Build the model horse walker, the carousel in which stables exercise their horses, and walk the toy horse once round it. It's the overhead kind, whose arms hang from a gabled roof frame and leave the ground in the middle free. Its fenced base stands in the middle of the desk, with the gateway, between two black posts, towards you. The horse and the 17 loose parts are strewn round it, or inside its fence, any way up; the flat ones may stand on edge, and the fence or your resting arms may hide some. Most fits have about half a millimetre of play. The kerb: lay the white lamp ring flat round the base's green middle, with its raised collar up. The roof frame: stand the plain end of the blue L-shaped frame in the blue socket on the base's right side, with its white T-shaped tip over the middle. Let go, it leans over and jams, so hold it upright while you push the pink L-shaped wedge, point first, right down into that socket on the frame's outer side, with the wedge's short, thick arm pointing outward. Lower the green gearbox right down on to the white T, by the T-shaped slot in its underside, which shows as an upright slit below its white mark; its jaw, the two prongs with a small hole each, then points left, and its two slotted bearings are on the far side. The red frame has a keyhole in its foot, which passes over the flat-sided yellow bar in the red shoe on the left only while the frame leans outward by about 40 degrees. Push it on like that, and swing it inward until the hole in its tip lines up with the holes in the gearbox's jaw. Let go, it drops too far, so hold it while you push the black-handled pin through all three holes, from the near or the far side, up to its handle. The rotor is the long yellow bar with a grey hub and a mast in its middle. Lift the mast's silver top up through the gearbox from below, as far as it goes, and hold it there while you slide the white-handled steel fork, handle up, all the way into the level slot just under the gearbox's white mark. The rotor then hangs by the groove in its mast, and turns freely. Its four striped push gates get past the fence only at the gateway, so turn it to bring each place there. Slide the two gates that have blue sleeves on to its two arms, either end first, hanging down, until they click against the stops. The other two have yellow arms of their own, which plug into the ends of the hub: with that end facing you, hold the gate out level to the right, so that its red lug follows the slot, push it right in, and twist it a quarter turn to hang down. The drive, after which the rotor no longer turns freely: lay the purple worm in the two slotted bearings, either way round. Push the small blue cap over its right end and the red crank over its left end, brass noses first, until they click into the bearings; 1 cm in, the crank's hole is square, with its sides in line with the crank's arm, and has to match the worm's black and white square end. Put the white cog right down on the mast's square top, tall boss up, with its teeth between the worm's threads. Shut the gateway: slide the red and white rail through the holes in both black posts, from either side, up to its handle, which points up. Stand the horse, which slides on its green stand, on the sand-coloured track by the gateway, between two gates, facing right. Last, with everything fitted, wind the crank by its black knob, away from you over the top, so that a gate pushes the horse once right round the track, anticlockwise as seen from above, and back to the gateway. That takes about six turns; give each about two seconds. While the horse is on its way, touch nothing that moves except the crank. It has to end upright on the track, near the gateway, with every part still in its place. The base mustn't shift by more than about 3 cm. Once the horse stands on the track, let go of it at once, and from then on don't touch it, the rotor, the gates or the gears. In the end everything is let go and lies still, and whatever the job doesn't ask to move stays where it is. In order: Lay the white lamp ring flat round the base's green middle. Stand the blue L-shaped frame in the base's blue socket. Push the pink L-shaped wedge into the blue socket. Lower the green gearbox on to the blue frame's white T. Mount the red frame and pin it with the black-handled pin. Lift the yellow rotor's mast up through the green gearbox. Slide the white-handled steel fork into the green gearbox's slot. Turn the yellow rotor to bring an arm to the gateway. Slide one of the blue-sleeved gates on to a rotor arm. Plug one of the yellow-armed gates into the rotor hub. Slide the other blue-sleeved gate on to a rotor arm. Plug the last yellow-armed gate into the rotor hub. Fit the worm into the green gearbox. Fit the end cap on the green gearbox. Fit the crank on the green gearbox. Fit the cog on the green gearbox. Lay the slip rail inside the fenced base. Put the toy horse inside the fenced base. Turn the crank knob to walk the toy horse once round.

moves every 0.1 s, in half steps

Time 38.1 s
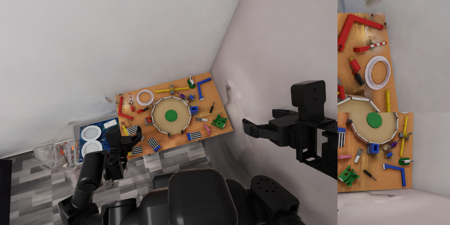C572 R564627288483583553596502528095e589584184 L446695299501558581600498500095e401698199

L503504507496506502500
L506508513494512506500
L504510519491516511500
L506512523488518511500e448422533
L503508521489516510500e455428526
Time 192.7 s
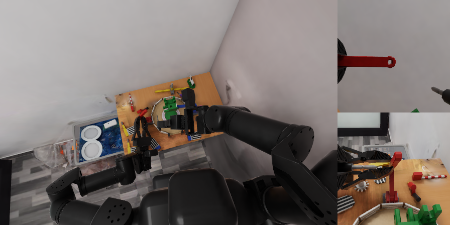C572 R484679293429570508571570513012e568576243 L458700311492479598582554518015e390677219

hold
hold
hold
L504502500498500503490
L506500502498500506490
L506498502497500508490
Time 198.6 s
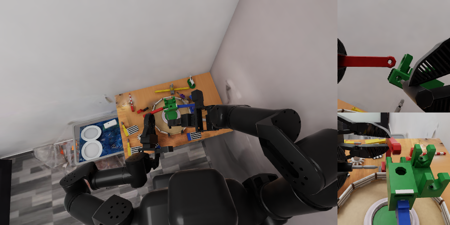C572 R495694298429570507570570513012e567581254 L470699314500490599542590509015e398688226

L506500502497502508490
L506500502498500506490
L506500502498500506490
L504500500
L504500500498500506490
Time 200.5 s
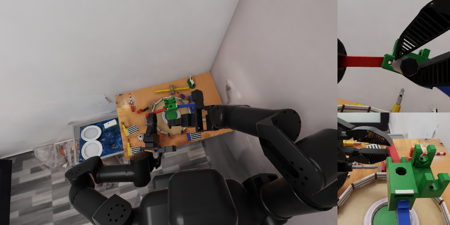C572 R495694298429570507570570513012e567581254 L474700314502493600529595506015e401688233

hold
hold
hold
hold
L500498500
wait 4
R497500505e501502503
R491500513502504501490e500504507
R491502513e500504507
R495502504e500502504
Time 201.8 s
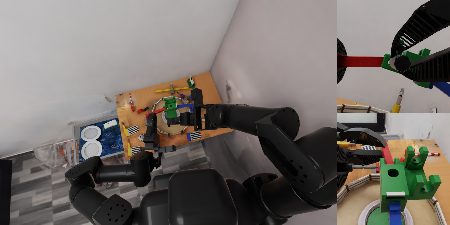C572 R494693301429570510570570512012e567581255 L474700315502493600529595506014e401688233

hold
R499502497
R499502497
R499502497
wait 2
R499502502e497500501
R498502511e498504506
R497502515e500504507
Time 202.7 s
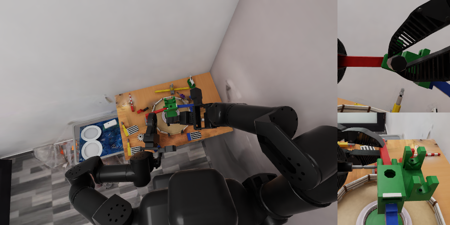C572 R493694302429570509570570512012e567582256 L474700314502493600529595506014e401688233

R499500509e500502504
hold
hold
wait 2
R501500506e499500502
R499500513498500499490e499506509
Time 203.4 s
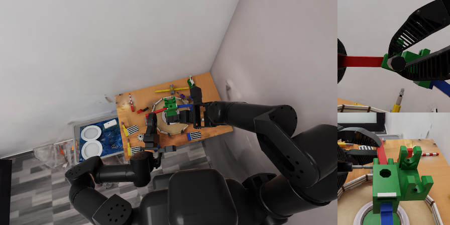C572 R493694303429570509570570512012e566582257 L474700314502493600529595506014e401688233

R498500518498498499490e497508512
R498500511e497506508
hold
hold
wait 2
R498500506e502502504
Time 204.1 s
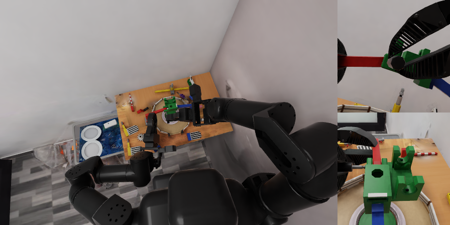C572 R493694305429570508571570512012e566583258 L474700314502493600529595506014e401688233

R497500515502502501490e503504509
R496500517e503504509
R498500511e501502506
R500500504
hold
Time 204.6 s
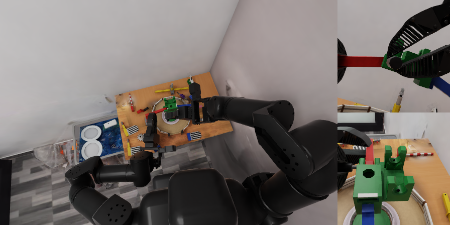C572 R492694308429570509570570512012e566584260 L474700314502493600529595506014e401688233

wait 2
R500500504e500500500
R499500509e500502504
R498500511e500502504
R498500506e499502502
hold
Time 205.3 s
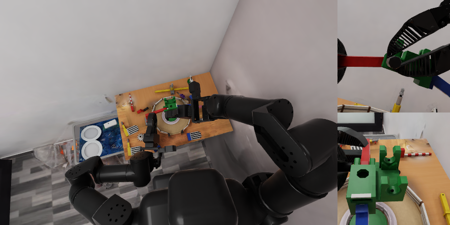C572 R492694309429570509570570512012e566584261 L474700314502493600529595506014e401688233

hold
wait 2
R501500503e500500500
R500500507e501502503
R499500509e500502504
R500500507e501502503
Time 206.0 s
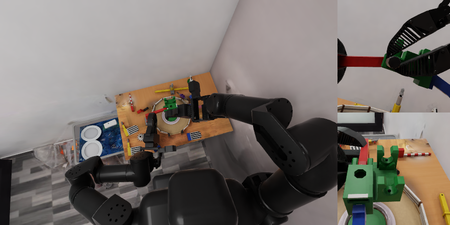C572 R492694310429570509570570512012e566585261 L474700314502493600529595506014e401688233

R500500504
R500500504
R500500504
R500500504
R500500504
R501500503
R501500503
R501500503
R501498503502502501520 L500500500500500500520
R501498503502502501520 L500500500500500500520
R502498501500500500517e527504510 L500500500500500500517
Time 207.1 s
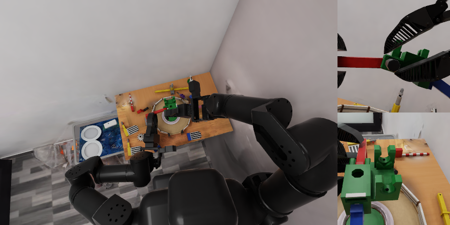C572 R492694311429570510570570512026e566585261 L474700314502493600530595506029e401688233

R500500500500500500507e527506510 L497502501500500500507
L497502501
R499502494
hold
hold
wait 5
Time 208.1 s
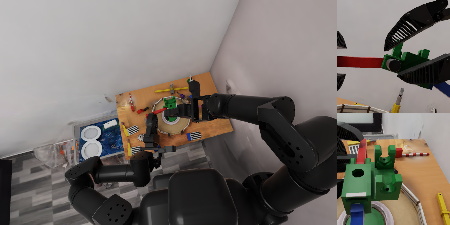C572 R492694310429570510570570512030e569585262 L474700314502493600530595506033e400688232

L494502491498498499500e498504492
L477510473497494491500e489508465
L462516452492490483500e479508437
L454520439490490482500e474502422
L459512442492490483500e476496427
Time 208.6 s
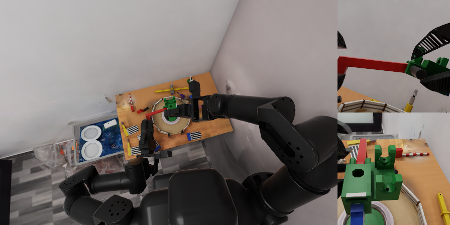C572 R492694310429570510570570512030e569585262 L465703305495498600539592504033e397689221

L472510458495494490500e485496453
L492502483499498494500e494498480
L499502494
hold
hold
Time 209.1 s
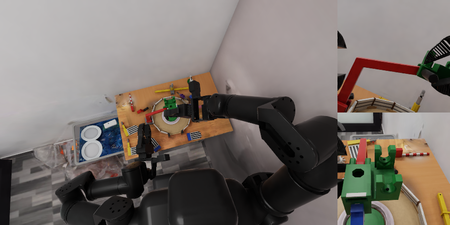C572 R492694310429570510570570512030e570585262 L463704301493500600542591503033e395688216

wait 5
R517484499e515492488
R545456496e539478466
R552448498e546476458
R528470501e525488476
R507494500
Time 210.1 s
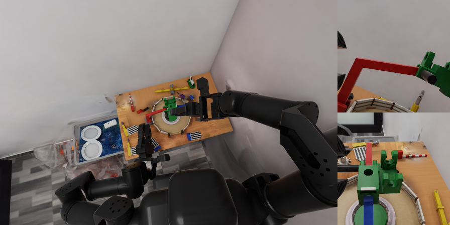C572 R499686309429569510570570512030e576582256 L463704301493500600542591503033e395688216

hold
hold
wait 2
R497498501499502502500e498500499
R485490497497506508500e498500499
R470480495495510516500e497498498
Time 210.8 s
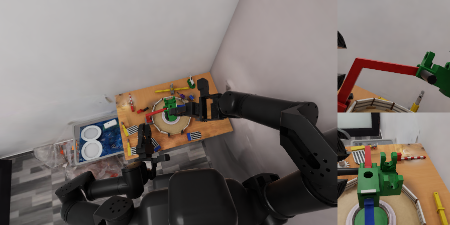C572 R497685309426567511567573508030e576582256 L463704301493500600542591503033e395688216

R458472492490516522500e495498497
R453468496487522527500e493498496
R453464498488526530500e492496495
R461462506489530531500e491496492
R470464509487534532500e491496492
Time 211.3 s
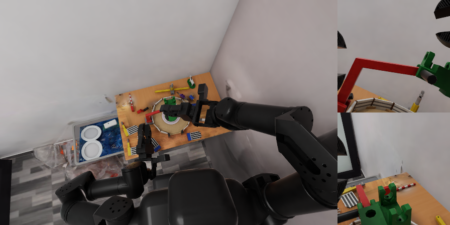C572 R487676310416548523547587488030e575581255 L463704301493500600542591503033e395688216

R485470516488538530500e491496492
R500478522490540527500e491496492
R514486523490542522500e491496492
R527496525490544520500e491496492
R539502521493542515500e491496492
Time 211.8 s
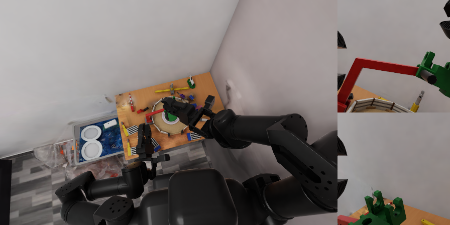C572 R488671317421531553514593466030e572580253 L463704301493500600542591503033e395688216

R549510517493540510500e491496492
R552512512494536506500e491496492
R552516508496530502500e493496493
R544512505499524502500e493498496
R535512501498520499500e497498498
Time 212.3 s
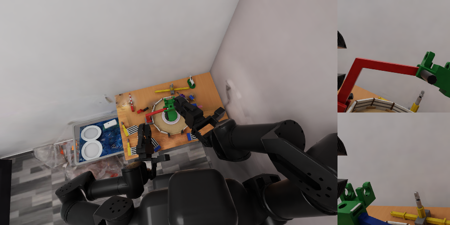C572 R503674321441530575496592461030e571579251 L463704301493500600542591503033e395688216

R520506499498512499500e499498497
R504500498e499500497
hold
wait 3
R497496505501500503500e501502503
R489490517502504508500e498506511
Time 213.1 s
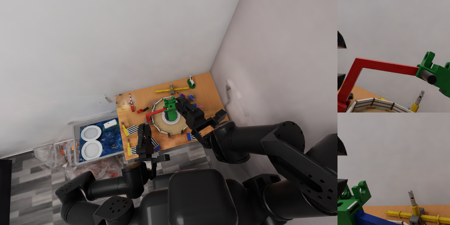C572 R504674321444530577495592460030e571579251 L463704301493500600542591503033e395688216

R481482533501510513500e495510523
R468476546500514519500e492516531
R459466559500520526500e488522540
R454464571498524532500e484528547
R451460576497528538500e482534553
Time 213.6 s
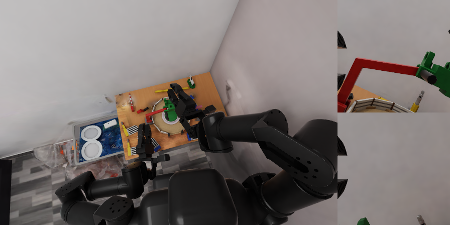C572 R497667335452519586470588464030e568583259 L463704301493500600542591503033e395688216

R456462579493534543500e480540556
R461468579490538548500e479546558
R468478579485542552500e480552561
R479490577480548554500e481558559
R490504570472552554500e480562556
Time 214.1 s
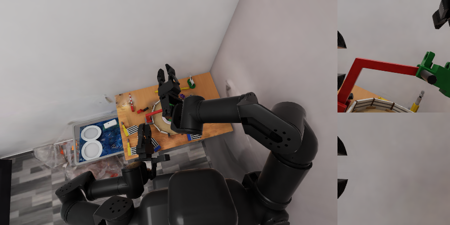C572 R490660358487517598420556479030e563597275 L463704301493500600542591503033e395688216

R500522559467554555500e482564553
R509542549463556554500e482568550
R515560536457556551500e482572546
R518574521454556549500e486572541
R516582505451556547500e486572536
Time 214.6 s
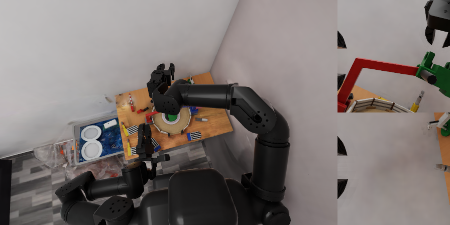C572 R493671367518550585402515512030e559612286 L463704301493500600542591503033e395688216

R513588491447552542500e488570530
R509586482448548540500e489564524
R506580475451544535500e491560521
R502572471454538530500e492556516
R498562470458532525500e492548512
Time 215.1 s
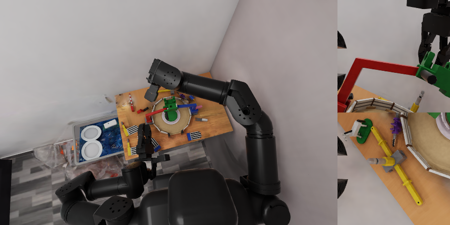C572 R496692361523588542414498551030e557628292 L463704301493500600542591503033e395688216

R498548473465526520500e495538508
R497534479476518515500e498528506
R498520489486510507500e498516503
R499508497495504504500e499508502
R498504499
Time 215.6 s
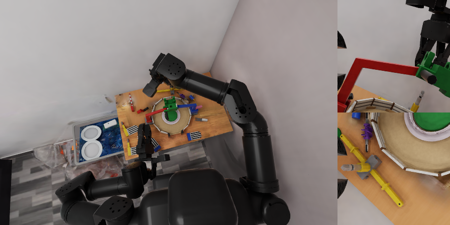C572 R495699357517596522422499563030e556633293 L463704301493500600542591503033e395688216

hold
hold
hold
hold
hold
R504526505e497510501
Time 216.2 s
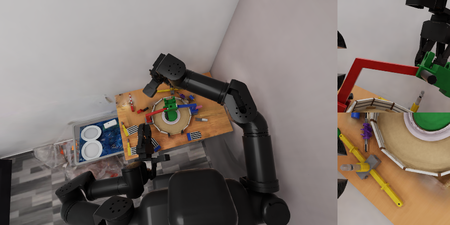C572 R495700357516596522422499563030e556634293 L463704301493500600542591503033e395688216

R512572515e495528504
R519586515e493534503
R513548506e494520501
R502510501
hold
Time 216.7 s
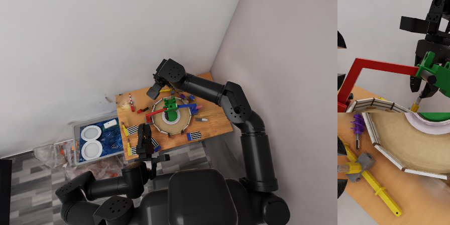C572 R497711359516596522422499563030e555639294 L463704301493500600542591503033e395688216

hold
hold
R505526508e494516501
R511576519e487544501
R516594520e487554501
R512554508e493530500
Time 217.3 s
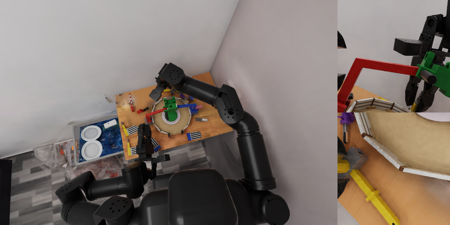C572 R499724362516596522422499562030e554645294 L463704301493500600542591503033e395688216

R503512502
hold
hold
hold
R502498501500500500470
R502498501500500500470
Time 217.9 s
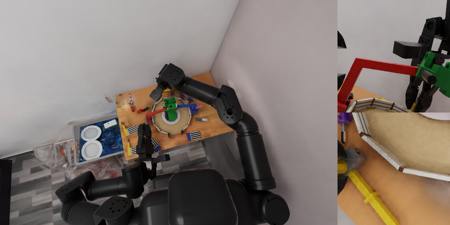C572 R499724362516596522422499563020e553646294 L463704301493500600542591503033e395688216

R502500501500500500479
R502500501500500500483
R502500501500500500483
R502500501500500500483
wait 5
R496492500502498501490e502492501
R488472500504494500490e503476499
R479444496507486500490e502454497
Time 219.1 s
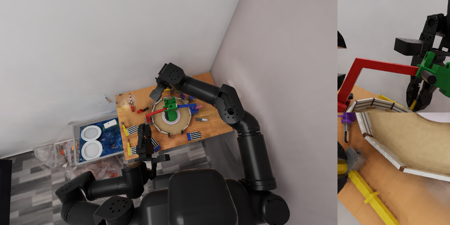C572 R499722362516596523421498561018e554644294 L463704301493500600542591503033e395688216

R470420490509480501490e504434493
R470404483510478499490e506416487
R476396475511476498490e509402479
R485392464509476497490e511390469
R500394455509478494490e515384458
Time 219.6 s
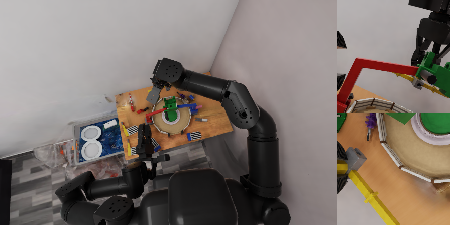C572 R491699356510594532410494544018e556622290 L463704301493500600542591503033e395688216

R517398451510480492490e519384445
R532408442508484491490e522386433
R545418438505490492490e523392424
R552428438503494492490e523404417
R557436441503498495490e524416415
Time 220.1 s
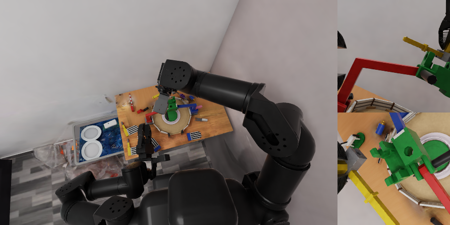C572 R500676339510592537405498532018e561593271 L463704301493500600542591503033e395688216

R557446444e523428417
R555458448501504498490e521444423
R547468457e515458436
R535476468500504500490e510472452
R522486481e507484471
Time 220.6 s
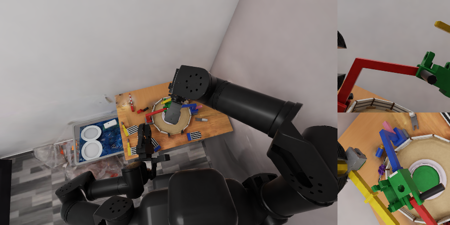C572 R511667328512592537406498535018e566581254 L463704301493500600542591503033e395688216

R509494494e502494489
hold
hold
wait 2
R514510493499498497490e498496492
R550532475497492491490e501486469
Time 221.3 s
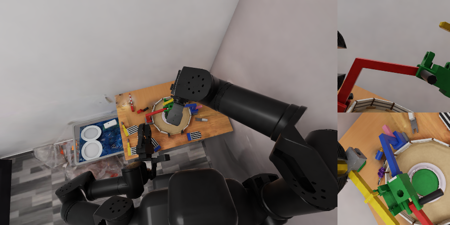C572 R514668326512592537406499533018e566579251 L463704301493500600542591503033e395688216

R592554450491490487490e501478446
R618560428486492489490e506474432
R613552421483498494490e507478433
R578534438488502497490e504486453
R536514473e502494478
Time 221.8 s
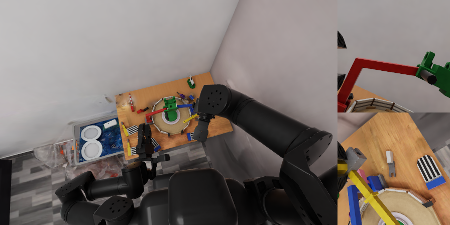C572 R535680311515595527404507528018e567575239 L463704301493500600542591503033e395688216

R509502494
hold
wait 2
L504502500498502499500e501500503
L514506504494504494500e498496506
L526510507487510487500e495488511
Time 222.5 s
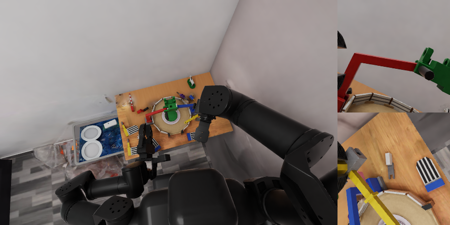C572 R536680311516595527404508529018e567575238 L465705301496504600546589498033e395687217

L537508509484514480500e492480516
L545504508482516476500e488472518
L554502504477520473500e489468521
L563496498476522470500e486462522
L566486493476522468500e486458522
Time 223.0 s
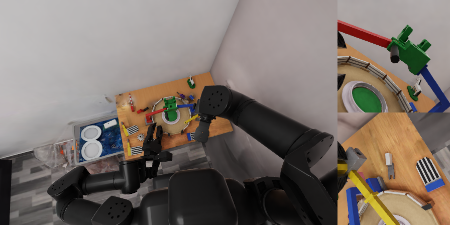C572 R536680311516595527404508529018e567575238 L479708301515522596562574474033e393681221

L572480485472524465500e486456517
L571466479472524465500e486454515
L567454477475522465500e487454513
L561444475480520465500e487456509
L556442472480518468500e490460505
